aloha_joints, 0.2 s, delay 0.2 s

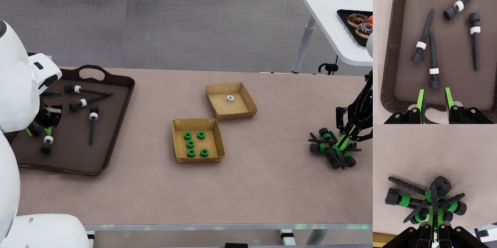R joints 12 -3 -11 -138 26 115 41, 397 -319 38, -30 41 -86, -81 -59 0, 8. L joints 7 -37 0 -169 -5 152 12, 389 456 93, 34 0 -94, 2 -100 0, 35. Camera -256 197 709, 73 -10 -67, -7 -99 8
[0.125, -0.652, -0.008, -2.958, -0.094, 2.659, 0.213, 0.40, 0.215, -0.057, -0.191, -2.410, 0.451, 2.015, 0.713, 0.09]

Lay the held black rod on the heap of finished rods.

[0.094, -0.465, 0.013, -2.998, -0.115, 2.887, 0.231, 0.40, 0.215, -0.083, -0.190, -2.399, 0.440, 1.983, 0.733, 0.22]
